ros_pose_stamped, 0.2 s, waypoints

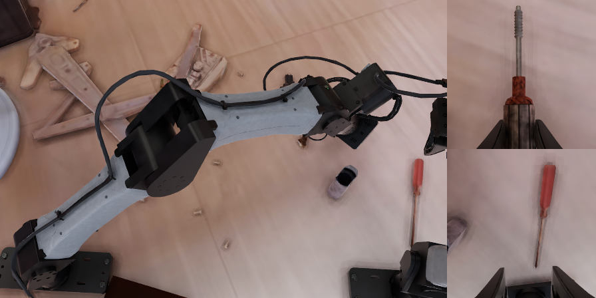R 203 -336 160, 0 4 -100, -16 -99 -4, 34. L 321 -236 51, 46 -44 -77, -68 -73 0, 22. Camera -115 6 709, 48 2 -88, 6 -100 0
right_pose: {position: {x: 0.2027, y: -0.3364, z: 0.1603}, orientation: {x: -0.997, y: 0.080, z: 0.003, w: 0.020}}
right_gripper: {position: 0.0342}
left_pose: {position: {x: 0.3212, y: -0.2362, z: 0.0513}, orientation: {x: 0.876, y: -0.346, z: 0.313, w: 0.125}}
left_gripper: {position: 0.0221}

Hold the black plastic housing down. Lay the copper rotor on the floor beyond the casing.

right_pose: {position: {x: 0.1816, y: -0.3576, z: 0.1594}, orientation: {x: -1.000, y: 0.003, z: 0.006, w: 0.003}}
right_gripper: {position: 0.0279}
left_pose: {position: {x: 0.3373, y: -0.2445, z: 0.0456}, orientation: {x: 0.878, y: -0.325, z: 0.330, w: 0.118}}
left_gripper: {position: 0.0000}
